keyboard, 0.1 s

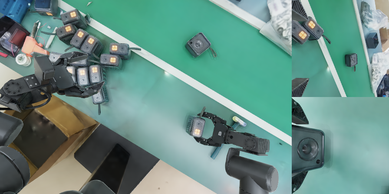R 223 696 -120, -52 85 12, -23 0 -97, 89. L -170 527 115, 70 59 41, 52 -2 -85, 108. Camera 749, -1 100 2, 100 1 0

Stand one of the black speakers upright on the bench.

R> x41
